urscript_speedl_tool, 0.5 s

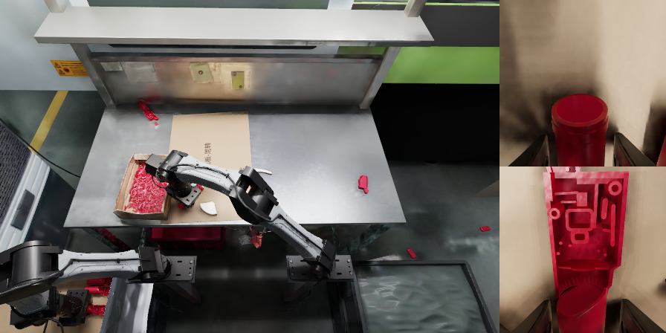R -205 894 408, -3 100 2, 83 3 -56, 43. L -531 1058 79, 2 100 0, -2 0 100, 41. Camera 1077, 2 85 53, 100 -2 0

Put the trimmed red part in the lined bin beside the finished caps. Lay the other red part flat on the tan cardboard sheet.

speedl(in_tool([0.002, 0.007, -0.092, 0.15, -0.02, 0.00]), a=5) # right
rq_move(140) # right
speedl(in_tool([0.000, -0.002, -0.129, -0.01, 0.01, 0.01]), a=5) # left
rq_move(147) # left
